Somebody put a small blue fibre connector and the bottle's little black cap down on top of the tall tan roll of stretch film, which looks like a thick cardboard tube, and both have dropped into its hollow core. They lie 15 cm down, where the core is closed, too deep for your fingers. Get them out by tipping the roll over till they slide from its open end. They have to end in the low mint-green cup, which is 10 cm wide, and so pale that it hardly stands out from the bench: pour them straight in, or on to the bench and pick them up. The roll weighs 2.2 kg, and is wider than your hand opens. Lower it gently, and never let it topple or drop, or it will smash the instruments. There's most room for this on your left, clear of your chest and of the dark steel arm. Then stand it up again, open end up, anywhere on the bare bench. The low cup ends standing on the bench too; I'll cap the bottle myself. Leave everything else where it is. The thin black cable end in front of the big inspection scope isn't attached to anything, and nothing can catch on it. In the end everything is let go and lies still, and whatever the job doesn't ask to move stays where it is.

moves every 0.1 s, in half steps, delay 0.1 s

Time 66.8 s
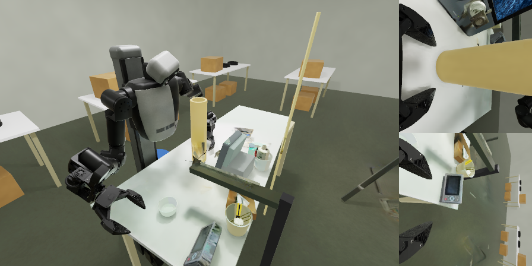C529 R450647346580556479475500403092e390643435 L505697526468543416407500536093e486604604

R485480481491496505500e472490479
R481472474487496505500e462486473
R478464469485494506500e454480464
R476458465484490509500e448474456
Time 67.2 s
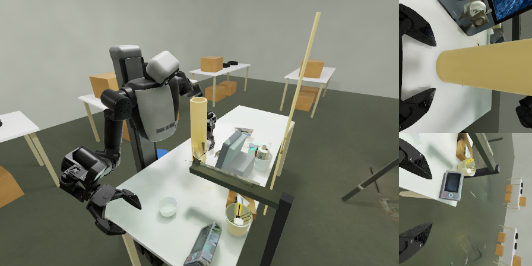C529 R448642342580556478479491403092e383640429 L505697526468543416407500536093e486604604

R478448464482488508500e444466449
R481438462480488509500e440458446
R485430465480486509500e439448440
R492420470478482510500e439438436
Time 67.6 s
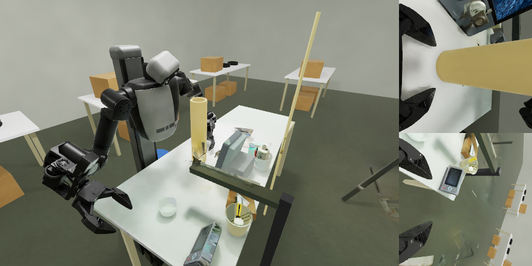C529 R445629335579557478490477403092e372632418 L505697526468543416407500536093e486604604

R500412475476482511500e440426435
R512404480476480511500e446416432
R523398492476476511500e452406431
R535394501478474510500e459396431
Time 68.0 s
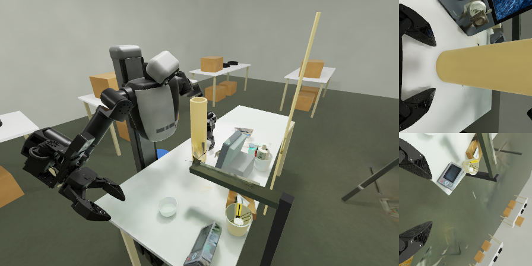C529 R448609332578559480507461408092e361615405 L505697526468543416407500536093e486604604

R550394516479472512500e469386433
R562394529479470512500e482378435
R577396546481466511500e494372441
R586402564484464512500e508368445
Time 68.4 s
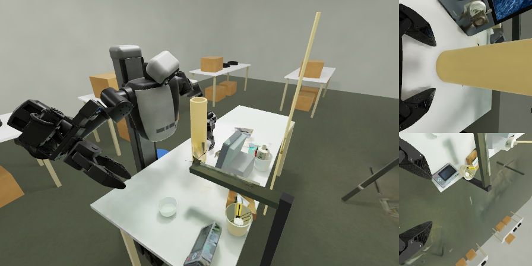C529 R461587338578562490530450419092e357592392 L505697526468543416407500536093e486604604

R596412581485462511500e524368452
R603422598490462510500e538368458
R609436616492462511500e554368465
R609448634495460512500e568374473
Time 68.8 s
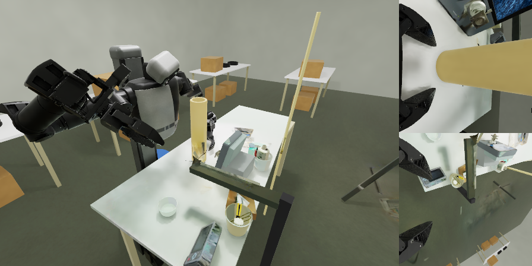C529 R482570359574567506554447434092e364565383 L505697526468543416407500536093e486604604

R608462651498458513500e580380483
R601474659501460513500e589386491
R595488674503462514500e598396500
R584500682506462515500e605408507
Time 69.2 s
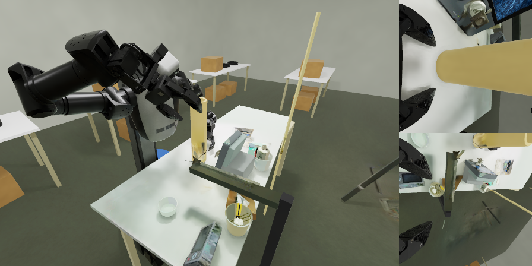C529 R503564392563573527575454453092e381542381 L505697526468543416407500536093e486604604

R571510687509462516500e610420516
R560518689512464516500e612430524
R546526688513468518500e611442530
R531532687513470518500e609454535
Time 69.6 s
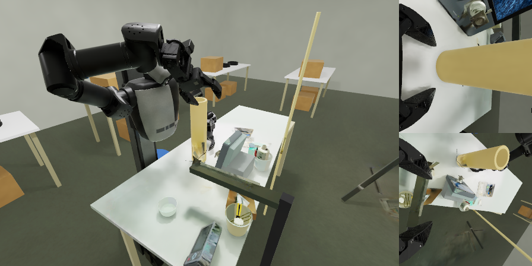C529 R515567432544576548590467470092e403527385 L505697526468543416407500536093e486604604

R518534683515472519500e605464540
R507534672515474519500e598472544
R498534659513478518500e592480545
R490532650513480518500e583488545
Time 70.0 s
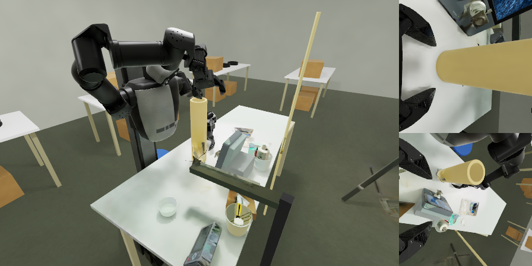C529 R517574468524575562597482485092e423521394 L505697526468543416407500536093e486604604

R484530635514482517500e575494543
R482528620513486515500e565498542
R482524602511488515500e556500538
R481518584507490512500e546502534
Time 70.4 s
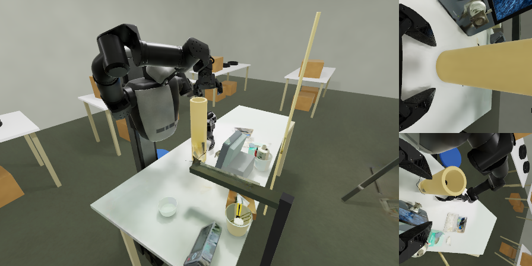C529 R513580493508571570600495495092e436519402 L505697526468543416407500536093e486604604

R484514566506494510500e535502526
R486510549507494508500e524502519
R492506527505496504500e515502510
R500504509e506502503
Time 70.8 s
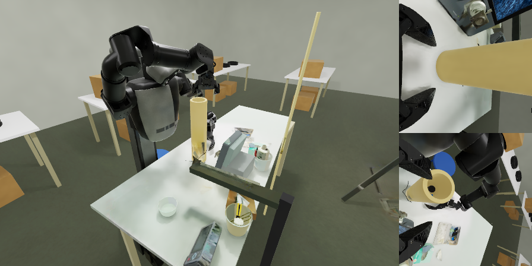C529 R510582503501568573600500499092e442519406 L505697526468543416407500536093e486604604

hold
hold
hold
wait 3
R501514511500500500474
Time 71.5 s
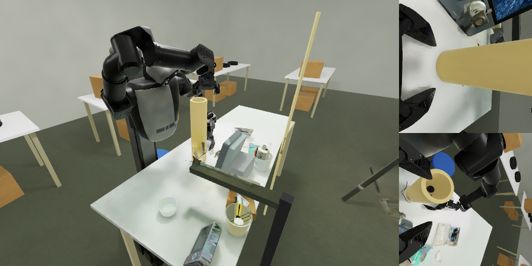C529 R511582503501568573600500499092e443520407 L505697526468543416407500536093e486604604

R500528521500500500474
R498538524498500501463
R495538524498500501475
R495536524500498500481
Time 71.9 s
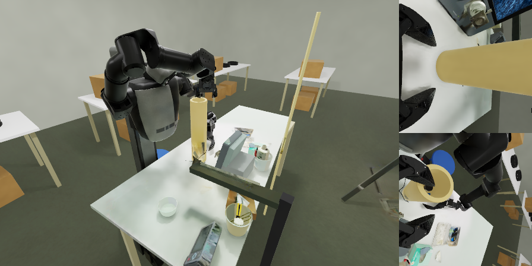C529 R512588508502568573600500498055e446522408 L505697526468543416407500536093e486604604

R496532521501498502490e523526496
R496524514499500503495e519524494
R496516514500500500495
R498512513
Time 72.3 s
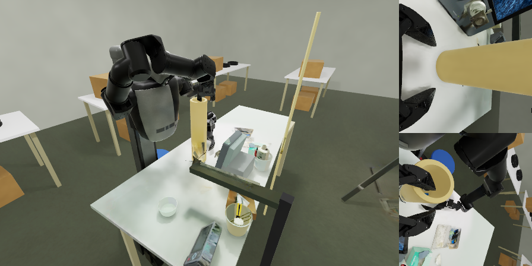C529 R512593511502568573600500497046e450525408 L505697526468543416407500536093e486604604

R495514512
R496512509
R496510509500498500495e510516494
R498510508e512518493
